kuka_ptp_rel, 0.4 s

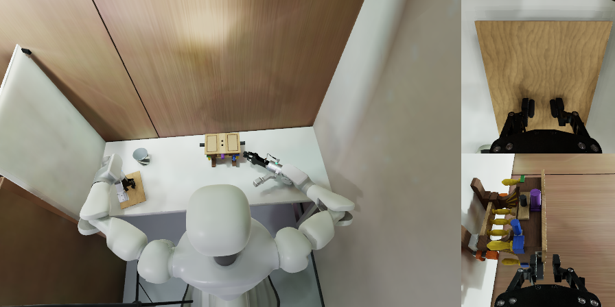R joints 67 56 -99 -79 -26 -26 -32, 547 -136 155, 56 83 0, 0 1 100, 22. L joints -103 54 138 -52 42 -68 -16, 456 528 48, 0 0 -100, -29 96 0, 36. Camera -136 -29 1298, 52 -2 -85, -7 -100 -3

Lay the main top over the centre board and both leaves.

R: GRIP(23.2)
L: PTP_REL {A1 -3.19, A2 -0.84, A3 4.37, A4 -0.65, A5 -1.55, A6 0.00, A7 1.14}
L: GRIP(0.0)
